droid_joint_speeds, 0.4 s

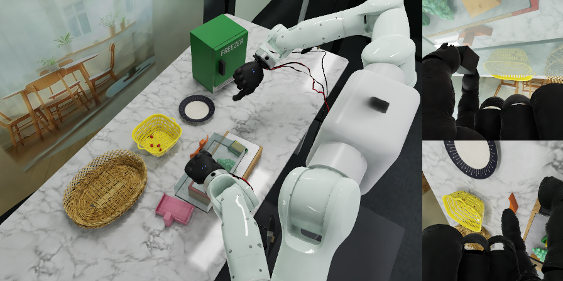R joints -28 -14 3 -103 -72 -32 -21, 404 -223 160, 3 7 -100, -42 -90 -7, 41, tips -3 -117 202, -3 -169 193, -9 -130 105, 7 -131 92, 23 -123 99. L joints 113 -33 -70 -138 42 25 -12, 320 100 185, 4 -61 -79, 100 6 0, 19, tips -18 130 205, -28 162 189, -21 130 100, -12 126 86, 11 123 92. Camera 24 545 1079, 32 -48 -82, -83 -55 0

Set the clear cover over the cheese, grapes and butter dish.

[0.00, 0.00, 0.00, 0.00, 0.00, 0.00, 0.00, 0.52, 0.000, 0.000, 0.000, 0.000, 0.000, 0.000, 0.000, 0.000, 0.000, 0.000, 0.000, 0.000, 0.000, 0.000, 0.000, -0.29, -0.30, 0.46, 0.01, 0.40, 0.20, -0.22, 1.00, 0.000, 0.000, 0.000, 0.000, 0.000, 0.000, 0.000, 0.000, 0.000, 0.000, 0.000, 0.000, 0.000, 0.000, 0.000]
